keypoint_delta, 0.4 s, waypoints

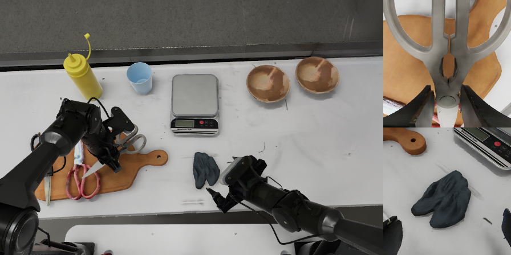R 74 789 198, -53 70 48, 68 0 74, 99. L -232 781 251, -1 100 -5, 60 -3 -80, 25. Camera 863, -1 92 39, 100 1 0

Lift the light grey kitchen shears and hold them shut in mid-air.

R495490504496495502494492504 L502497505466502531534499496
